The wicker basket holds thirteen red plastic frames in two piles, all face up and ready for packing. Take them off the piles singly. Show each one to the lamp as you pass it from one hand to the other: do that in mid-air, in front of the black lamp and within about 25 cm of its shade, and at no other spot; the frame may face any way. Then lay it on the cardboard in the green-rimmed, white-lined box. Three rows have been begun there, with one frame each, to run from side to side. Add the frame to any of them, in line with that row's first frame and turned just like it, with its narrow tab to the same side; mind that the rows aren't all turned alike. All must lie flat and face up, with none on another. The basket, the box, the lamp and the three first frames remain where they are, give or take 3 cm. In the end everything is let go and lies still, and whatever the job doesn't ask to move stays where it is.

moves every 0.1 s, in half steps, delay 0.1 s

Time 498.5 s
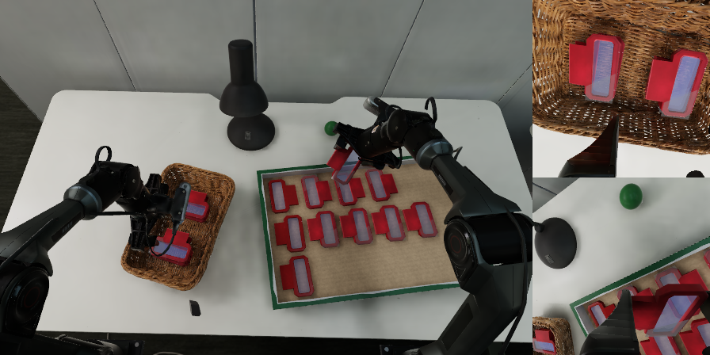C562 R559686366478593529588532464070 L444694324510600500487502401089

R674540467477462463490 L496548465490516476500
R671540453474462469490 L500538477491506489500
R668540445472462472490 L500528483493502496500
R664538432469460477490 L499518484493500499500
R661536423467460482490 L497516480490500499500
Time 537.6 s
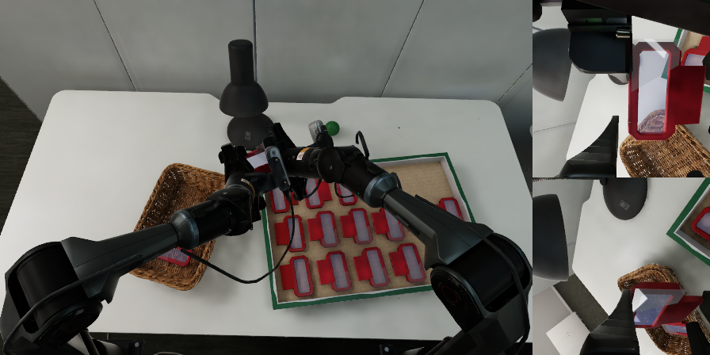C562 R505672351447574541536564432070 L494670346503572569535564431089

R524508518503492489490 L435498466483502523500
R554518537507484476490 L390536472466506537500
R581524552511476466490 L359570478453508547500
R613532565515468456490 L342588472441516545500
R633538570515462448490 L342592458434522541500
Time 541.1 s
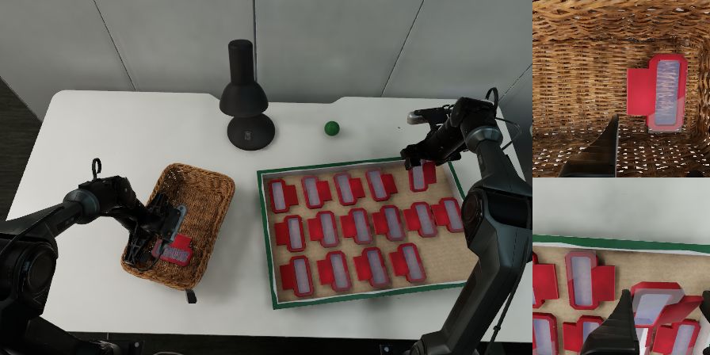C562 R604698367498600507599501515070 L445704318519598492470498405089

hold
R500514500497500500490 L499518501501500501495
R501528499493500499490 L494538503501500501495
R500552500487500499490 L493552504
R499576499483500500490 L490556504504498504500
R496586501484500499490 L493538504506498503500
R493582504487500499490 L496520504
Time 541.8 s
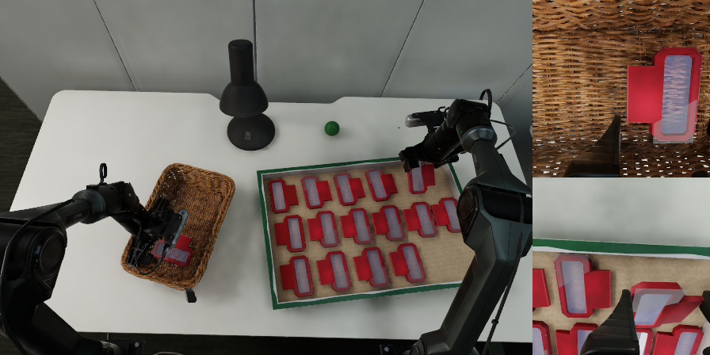C562 R605704367498600502599501514070 L444712318518598491470497405085

R493564507493500499490 L499506504
R490556504 L497504503
R492552503 L497502503
R492546500 L497502503
R493542499 L499502501501500501477
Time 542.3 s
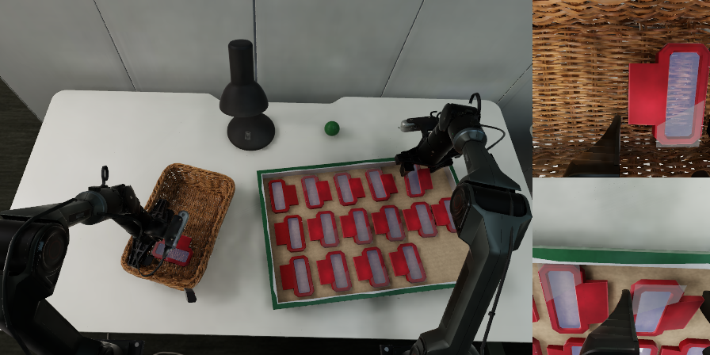C562 R606709368499600499599501513070 L444713318518598493470498405085

R492540497 L499502501501500501477
R492538497 L499502499499500501488
R492538497 L500502497499500501493
R493534496 L500500497499500501493
R493530496 L500502497499500501493
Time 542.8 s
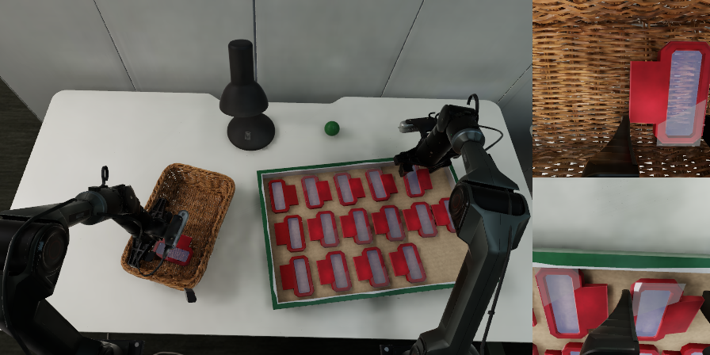C562 R605710368500600499599501513070 L443713319518598494471499404070

R493530496496498501514 L500484500
R493528496496498501511 L501466501499500499490
R493506496499498501507 L501428501
R496468499504498501500 L503392506
R486432503511502503500 L506392525507490516490
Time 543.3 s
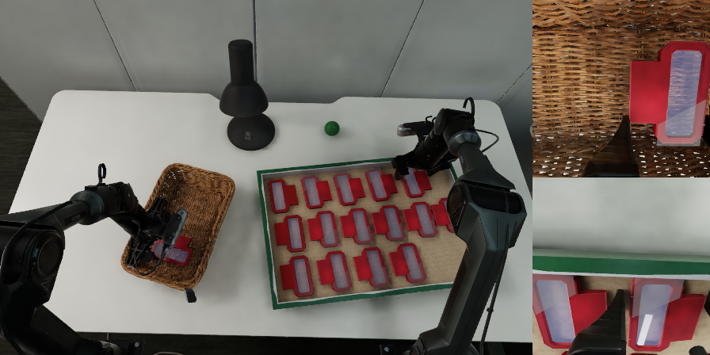C562 R605714368499600498599501513080 L443708318518598492471497404070

R476398507517504506500 L507410538513478533490
R426392520525518511510 L521436561526466542490
R377402527527532518510 L533450578537460542490
R337418524526544525506 L560448593552456532490
R320426519524548530500 L581444603564454521490
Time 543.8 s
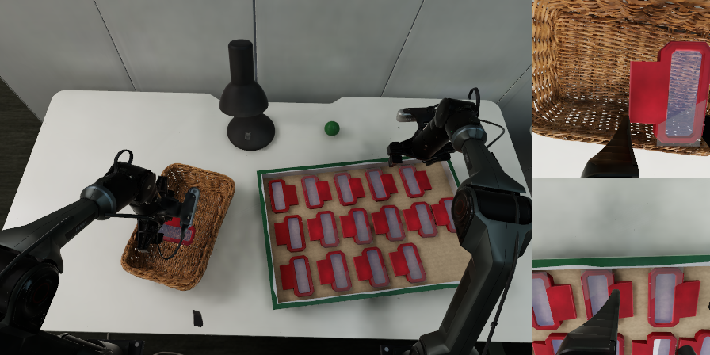C562 R594700370495599510600504504089 L447695326495600505489505401070

R322426506521550535500 L610434599571458503490
R326424499521552538500 L632424595575462487490
R330420486517552542500 L650416579572468473490
R332418476513552547500 L660412563569474462490
R334416462509552551500 L650418542556482457490
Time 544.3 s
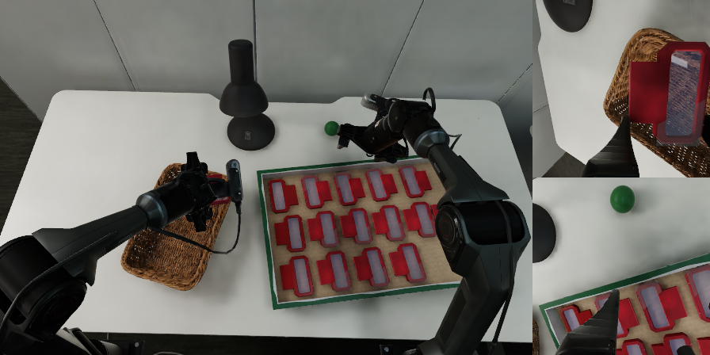C562 R555687369479594527591529469089 L472682344487586549517551416070

R339416452506552554500 L639422528548488457490
R343416439500552557500 L606436515534494463490
R347414430496550561500 L581448510525496472490
R367420427492546559500 L550464507516500482490
R384426427490540555500 L530474507508500489490
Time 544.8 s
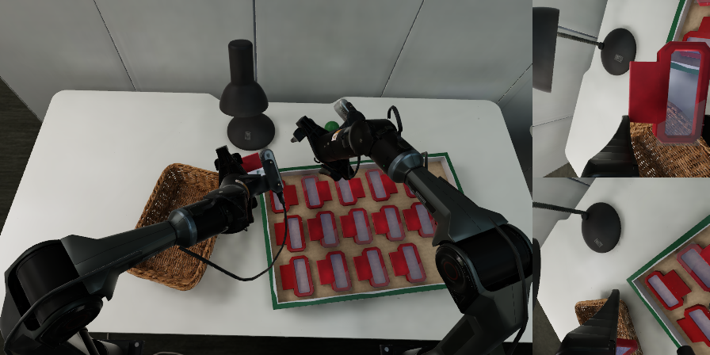C562 R523673357459584537559555441089 L491674346499575567533563430070

R418440444492532542500 L520478506506502492490
R442450456493524533500 L517478506506502494490
R469464477497514520500 L516480504506502494490
R486474489499506513500 L516480504506502494490
R496480496501502507500 L513482504504502496490
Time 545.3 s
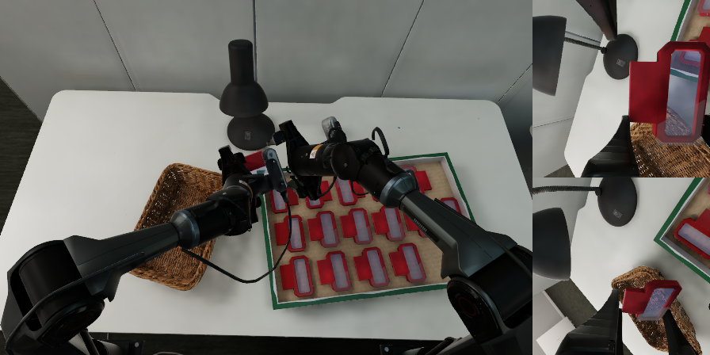C562 R512667349450577540539561430089 L492673347500574568535563431070

R497482497 L508486503
R499482499 L504492501
R499480499 L501496501
R499484499 L500496500
R500490500
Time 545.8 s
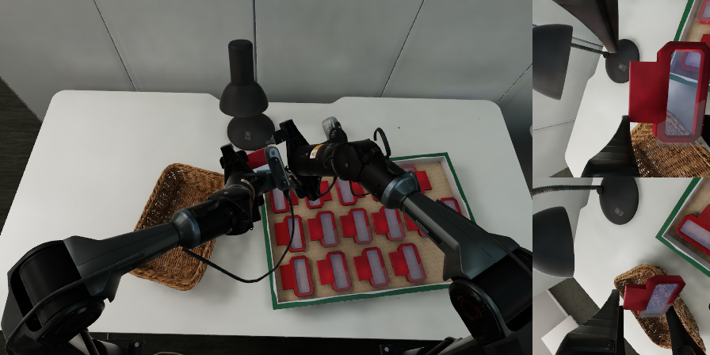C562 R511666349449576540537561430089 L493672347502573568535564431070

R500496500
hold
hold
hold
hold
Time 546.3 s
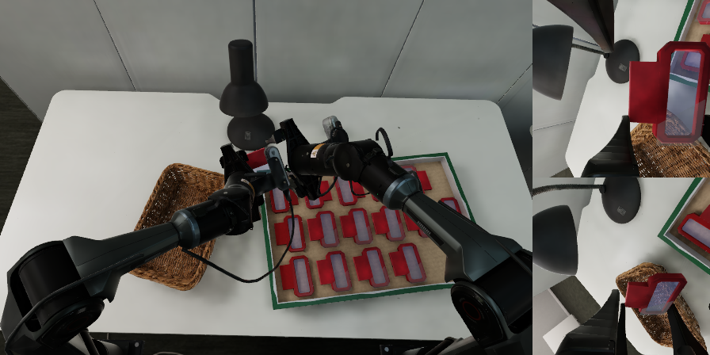C562 R511665348449576540537562431089 L493672347502573568535564431070

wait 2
R487514507
R473528513500500503500
R463540517500500506500
R459548518
R470534513
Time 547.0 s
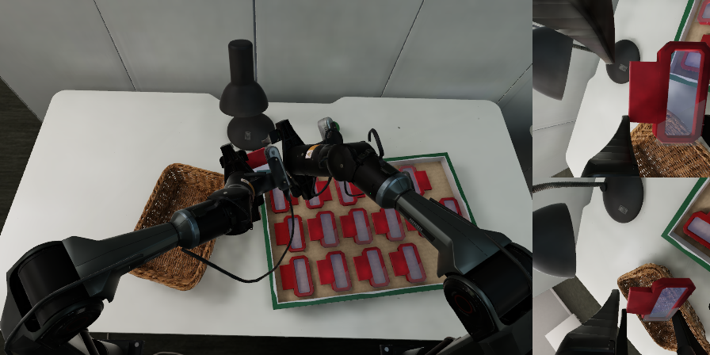C562 R507669351447574541535563431089 L493672347502573569535564431070

R483520506
R490508501
R492504503
R493504501
R493504501
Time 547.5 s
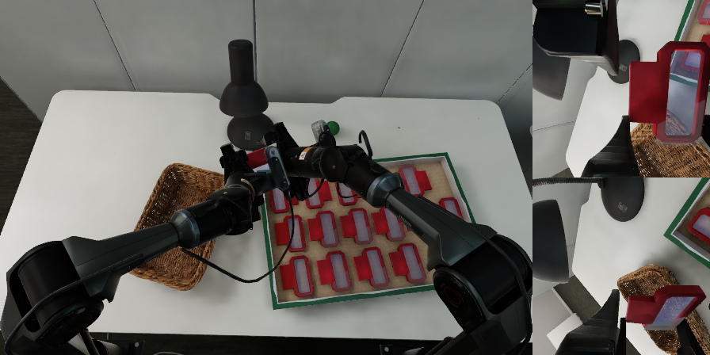C562 R506671351447574541535563431089 L493672347502573569535564431070

R493504501500498500473
R496502501501498501473
R497500500501500501484
R500500500500500500492
R500500500500500500492
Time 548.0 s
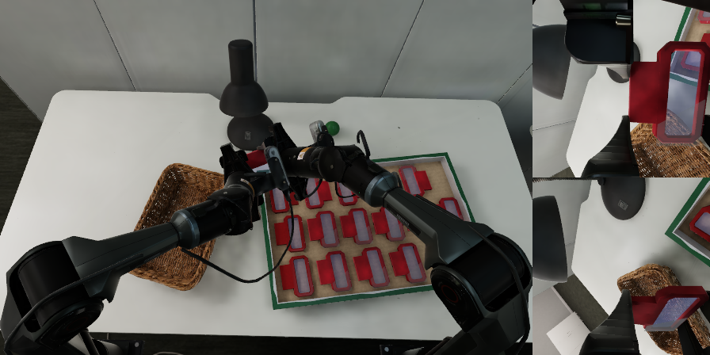C562 R505672351446574541535563431070 L493671347501573568535564431070

R500500500500500500492
L501500499499500499521
L501498499499500499521
L501486487500500500514
L500474475
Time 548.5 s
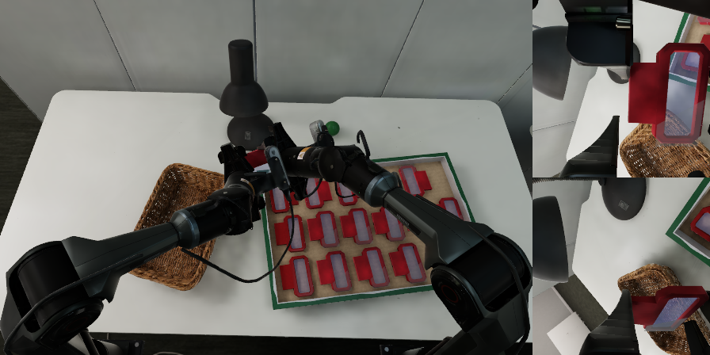C562 R505672352446574541535564431070 L493671347502573569535564431088

R524510504501494490490 L466478455490488493500
R545518508504488482490 L432488444480476489500
R581532513503480469490 L384520432465454476500
R609542515503476460490 L353550427455440469500
R641552511501468451490 L343566414448426459500
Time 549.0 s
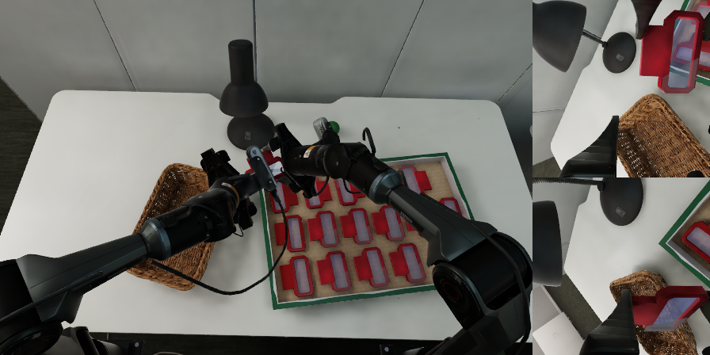C562 R511674353450577539546562436070 L484666338503578562550553431089

R661560508498462445490 L351568400446418452500
R678566494493458442490 L382560394453420451500
R682568481487456442490 L409552396459426451500
R684568466480456446490 L442540419470444462500
R682564453477454449490 L465530442479458470500
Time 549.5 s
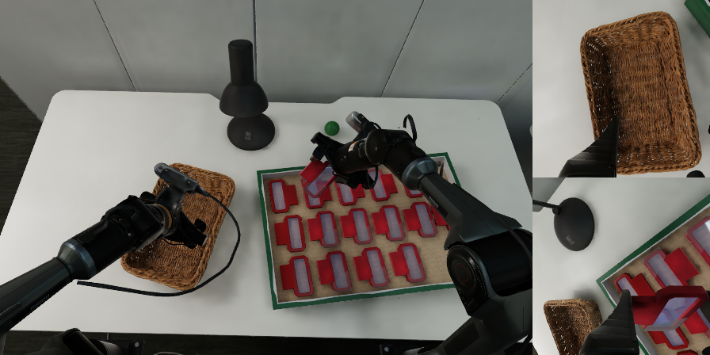C562 R547685354473593526581537454070 L456677318505593535592509463089

R679562439472454455490 L483520466486476483500
R677558428467452459490 L493514482491488492500
R672552415462452465490 L496510490494494497500
R667550404458452469490 L497510492
R660544388453452479490 L497510492
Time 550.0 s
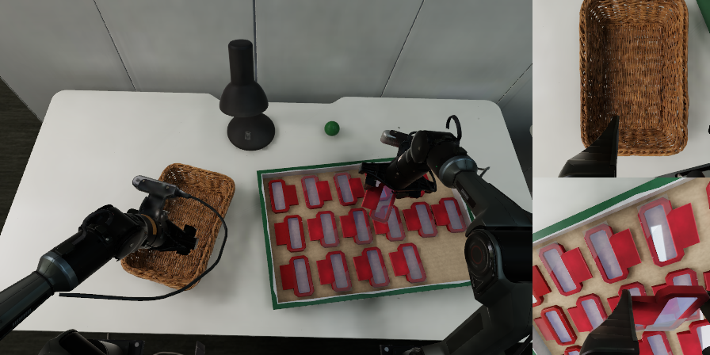C562 R581695343494600504598507481070 L455678315509594532596501472089

R653540378450452485490 L497510492
R634530377450456490490 L496508493
R616524378453460496490 L497506494
R582514401462470499490 L497504497
R559510421470480501490
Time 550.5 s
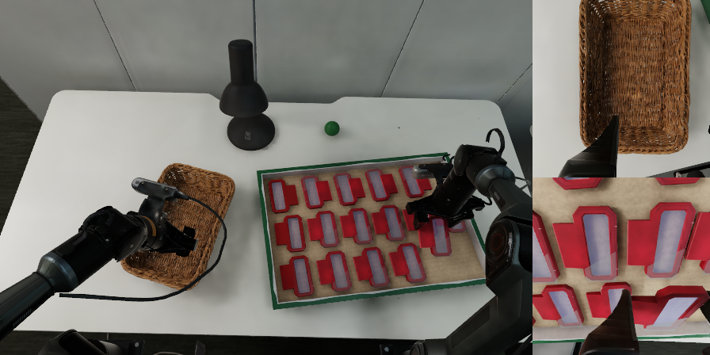C562 R607700323503597477600499510070 L454679314508595531596500473089

R531506449480490503490
R515504465486496503490
R506502475490500501490
R504502479492502500490
R504502479492502500490
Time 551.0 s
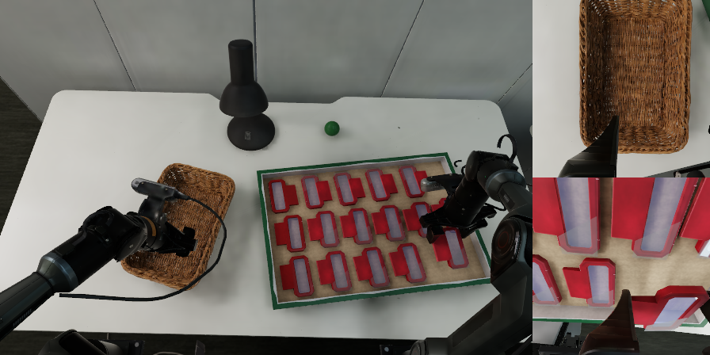C562 R611701319503596472599501515070 L454679314508595531596500473089

R504502479492502500490
R504502482492502500490
R504500487
R501500493
hold
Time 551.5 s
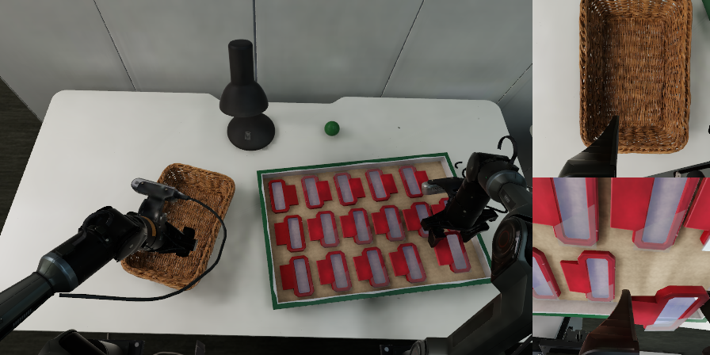C562 R611701317503595468599502514070 L454679313508595531596500473089

hold
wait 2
R501514501496500499490
R501530501493500499490
R501548501489500497490
R501560504487500496490
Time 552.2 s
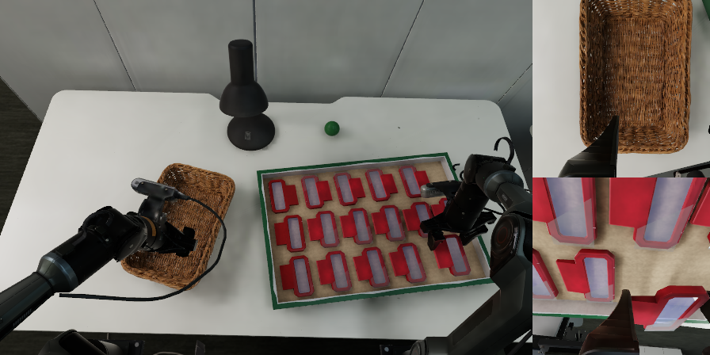C562 R611705315503593463599503514070 L454679313508595531596500473089

R503554511493500496490
R500542517499498496490
R500524520
R500512520
R501504518
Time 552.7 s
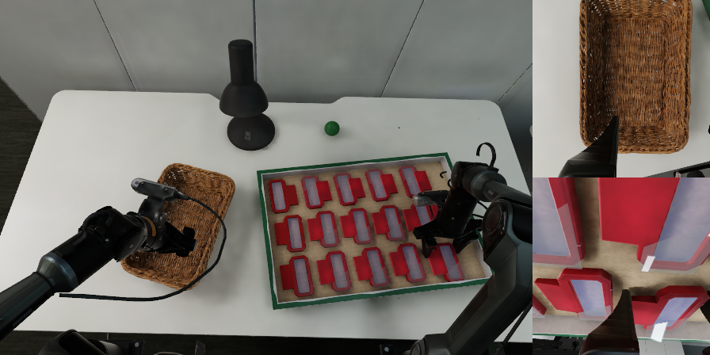C562 R612713313504590457599502514070 L454679313508595531596500473089

R500500517507498499490
R500500517
R500500514
R500500511503500500514
R499500507501500499511
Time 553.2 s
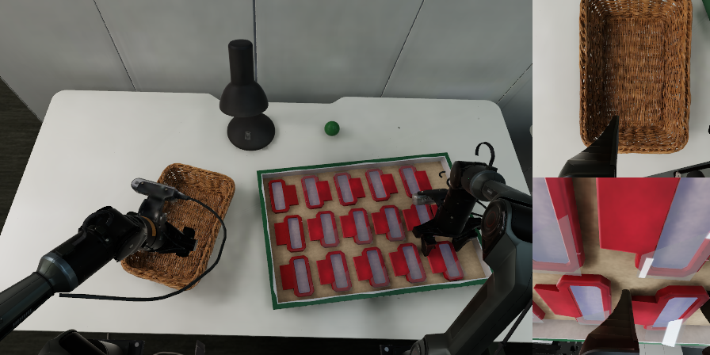C562 R612713315505591459599501514071 L454679313508595531596500473089

R500500503500500500507
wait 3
R500482500504500501500
R500464500510500501500
R493430501520500503500
R484406499528500503500
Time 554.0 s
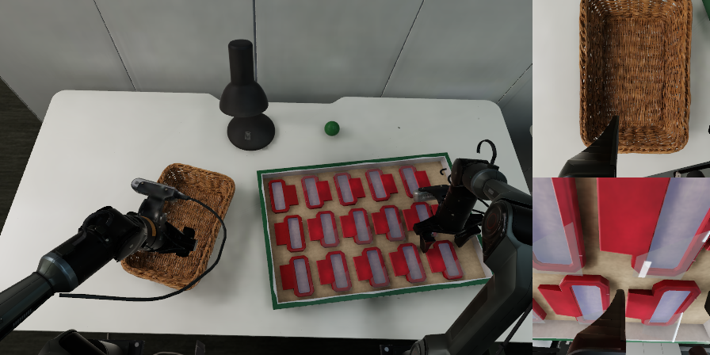C562 R612708317506593464599499515080 L454679313508595531596500473089

R448400493535500499500
R414404490540502494500
R384416480545502494500
R370424478551504497500
R373438461554504506500
